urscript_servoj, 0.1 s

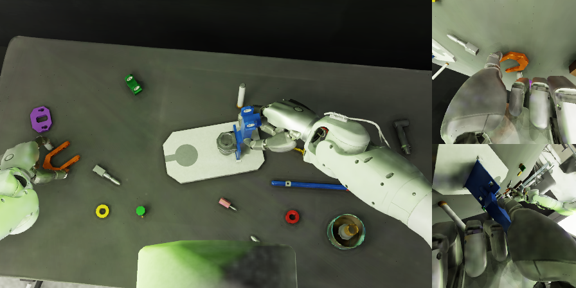R joints 71 -44 -7 77 -71 -4 20, 480 -64 109, -12 72 -69, -99 -17 -1, 24, tips -49 -75 198, -48 -107 197, -29 -73 101, -9 -77 96, 10 -85 87. L joints 106 -60 -65 89 -52 -29 -16, 438 388 16, 13 -22 -97, 79 62 -4, 63, tips -53 61 199, -52 135 198, -23 80 98, -2 81 92, 15 86 84. Camera 175 2 1053, 28 0 -96, 0 -100 0
servoj([1.2440, -0.7625, -0.1183, 1.3518, -1.2475, -0.0746, 0.3408]) # right
rq_move(189) # right
set_thumb([-0.049, -0.075, 0.198]) # right
set_index([-0.048, -0.107, 0.197]) # right
set_middle([-0.029, -0.073, 0.101]) # right
set_ring([-0.009, -0.077, 0.096]) # right
set_little([0.010, -0.085, 0.087]) # right
servoj([1.8573, -1.0453, -1.1361, 1.5516, -0.9096, -0.4990, -0.2802]) # left
rq_move(86) # left
set_thumb([-0.053, 0.061, 0.199]) # left
set_index([-0.052, 0.135, 0.198]) # left
set_middle([-0.023, 0.080, 0.098]) # left
set_ring([-0.002, 0.081, 0.092]) # left
set_little([0.015, 0.086, 0.084]) # left

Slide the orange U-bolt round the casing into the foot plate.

rq_move(255) # right
servoj([1.8403, -1.0400, -1.1301, 1.5464, -0.9036, -0.5189, -0.2798]) # left
rq_move(90) # left
set_thumb([-0.053, 0.060, 0.199]) # left
